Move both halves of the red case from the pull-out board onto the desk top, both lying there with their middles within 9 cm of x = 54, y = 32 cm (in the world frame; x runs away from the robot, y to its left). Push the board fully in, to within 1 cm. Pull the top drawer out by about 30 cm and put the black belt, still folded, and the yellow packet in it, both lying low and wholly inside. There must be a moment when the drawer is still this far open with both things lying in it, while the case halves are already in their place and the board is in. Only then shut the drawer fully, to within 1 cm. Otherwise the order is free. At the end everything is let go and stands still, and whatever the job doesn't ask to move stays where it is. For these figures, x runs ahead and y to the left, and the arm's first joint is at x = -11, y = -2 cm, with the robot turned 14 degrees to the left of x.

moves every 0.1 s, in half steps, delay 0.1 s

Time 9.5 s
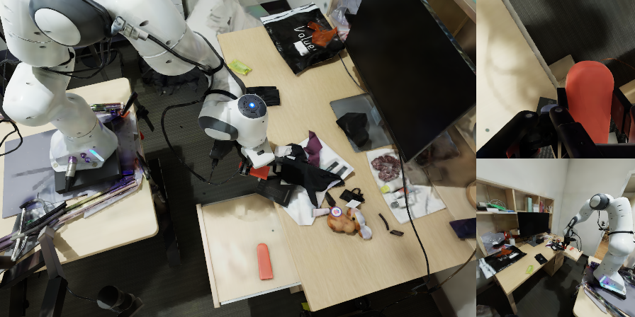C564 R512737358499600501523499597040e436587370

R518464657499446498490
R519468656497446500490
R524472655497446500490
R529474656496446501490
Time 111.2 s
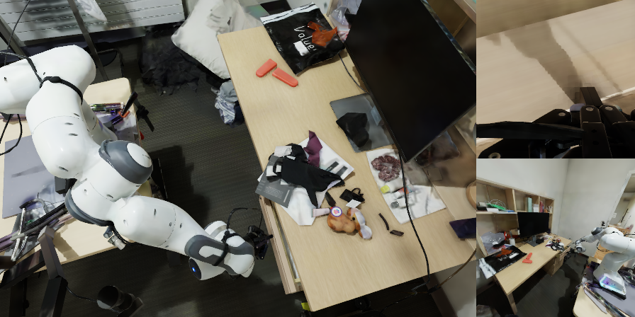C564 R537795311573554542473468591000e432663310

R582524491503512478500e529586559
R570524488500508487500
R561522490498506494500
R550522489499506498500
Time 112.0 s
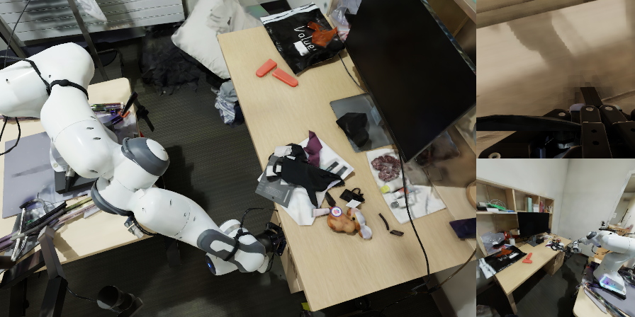C564 R554795314581543540470471591000e438676320

R531522488502506503500
R525520490502506503500
R514520489502506503500
R506520488504506502500
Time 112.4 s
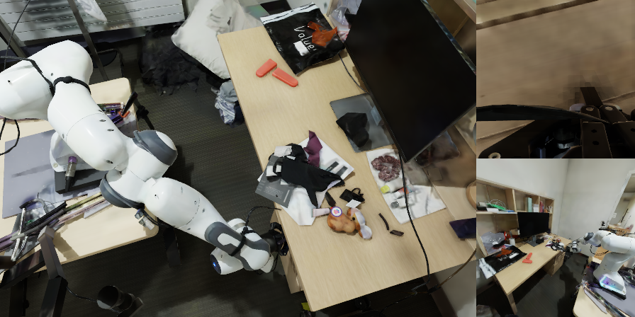C564 R558796314581543540471471591000e441677325

R503518488506506501500
R504518489504506502500
R504518489504506502500
R504514489502506503500
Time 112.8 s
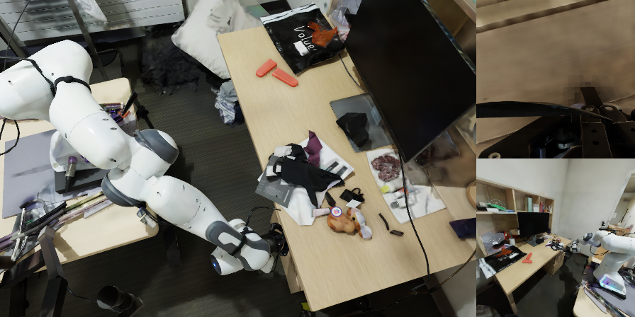C564 R559797314581543539471470591000e442678326

R500500500500500500500
R500500500
hold
hold
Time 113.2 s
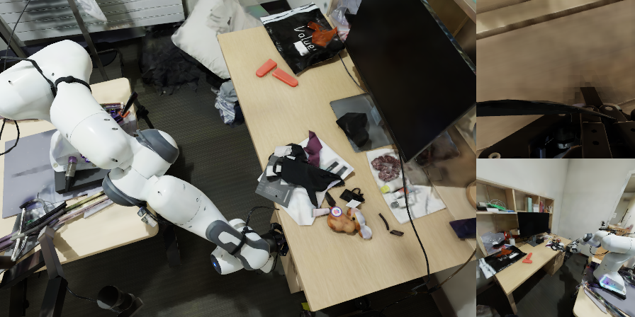C564 R558798314581543539472470591000e441679327

R484500492
R468502485
R450502479500502500500
R432502470
R413490465498502504531
R402478463496500508531e483402434
R393462468496500514540e488376433
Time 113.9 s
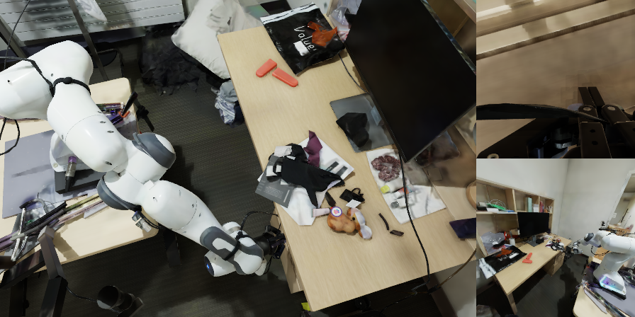C564 R552800311582544538474469591008e440677323

R385454471494498518540
R395452481495496517540
R405456486494496515540
R427468495496496511540
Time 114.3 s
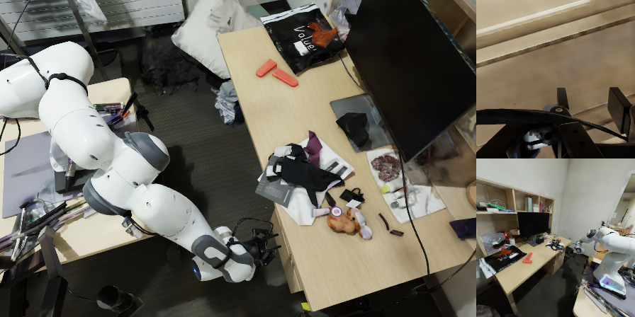C564 R541796306579548537476468592044e438666317

R444478501496498508539
R460486504495498507530
R468492502494498505521
R472492497494498505512
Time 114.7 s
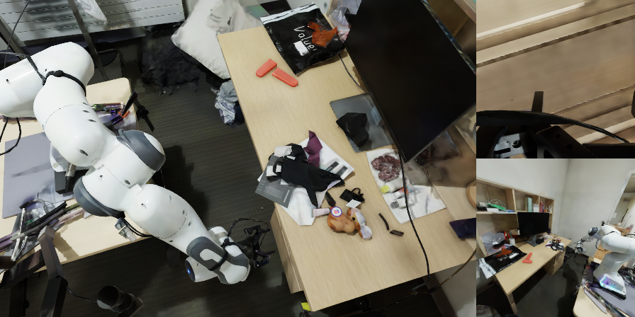C564 R536794306578550538476467591080e438660314

R474494493494500505500
R477492493
R483494498
R490498503
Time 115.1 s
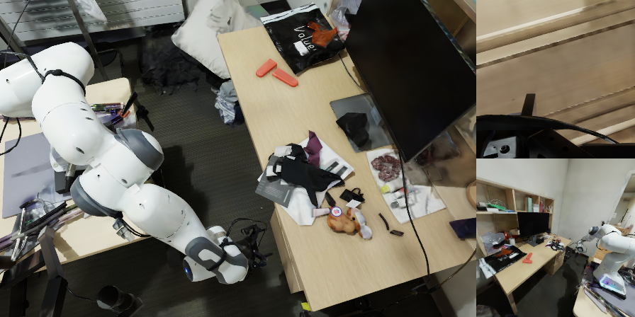C564 R533793305577553537477469592088e437657313

R497500505
R501502504
R504502502
R507502499
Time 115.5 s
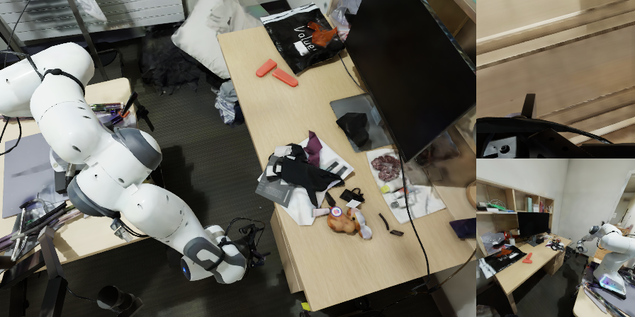C564 R532793306576553537477469592088e437655313

R506502498
R505502496
R505504496
R505504496
R505504496
R503504495
R503504498
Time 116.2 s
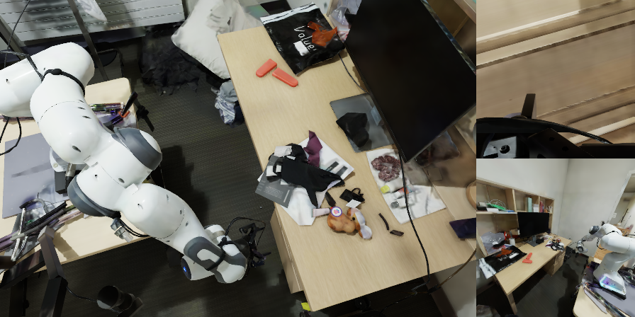C564 R533792306576553537477469592088e437655313

R503504498
R502506499
R500506500
R500504500
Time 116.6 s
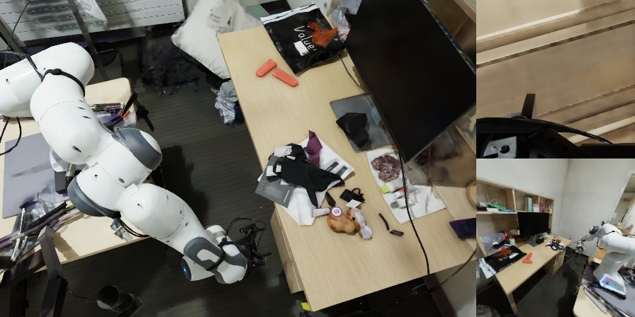C564 R533792306576553537477469592088e437656313

hold
hold
hold
hold
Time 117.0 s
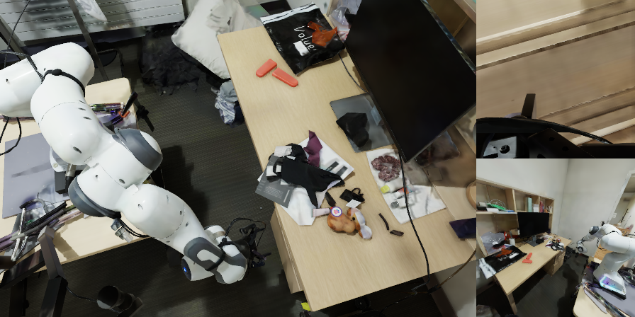C564 R533793306577553537477469592088e437656313

hold
hold
hold
hold
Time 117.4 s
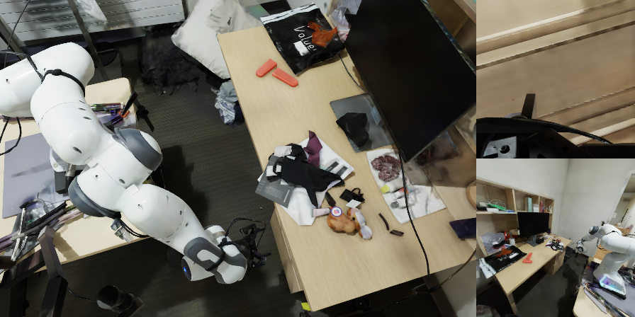C564 R533793306577553537477469592088e437656313

hold
hold
hold
hold
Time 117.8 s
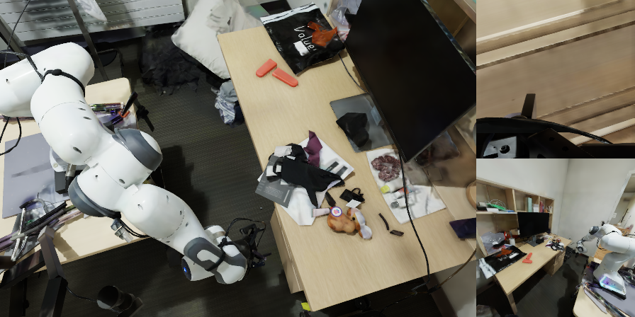C564 R533793306577553537477469592088e437656313

hold
hold
hold
hold
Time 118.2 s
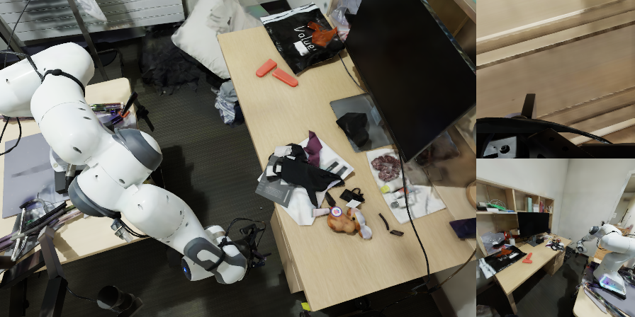C564 R533793306577553537477469592088e437656313

done
